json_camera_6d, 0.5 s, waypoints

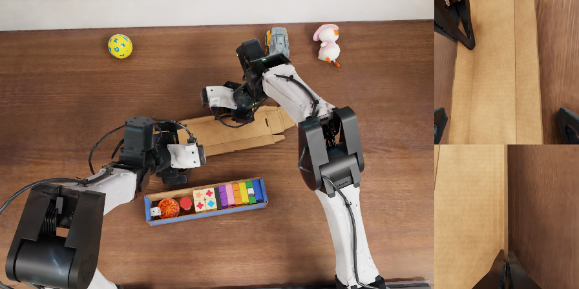R 5 -73 974, -59 39 71, -20 -92 34, 3. L -77 6 918, 53 -23 82, 17 97 16, 100. Camera 896, 0 -37 -93
{"right": {"position": [0.005, -0.073, 0.974], "rotation": [-0.780, -0.061, -0.623, -0.197, -0.921, 0.337], "gripper": 0.003}, "left": {"position": [-0.077, 0.006, 0.918], "rotation": [0.831, -0.055, -0.553, 0.171, 0.972, 0.161], "gripper": 0.100}}

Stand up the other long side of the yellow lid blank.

{"right": {"position": [0.015, -0.054, 0.995], "rotation": [-0.824, -0.064, -0.562, -0.193, -0.902, 0.385], "gripper": 0.000}, "left": {"position": [-0.080, -0.005, 0.923], "rotation": [0.831, -0.057, -0.553, 0.173, 0.972, 0.159], "gripper": 0.099}}
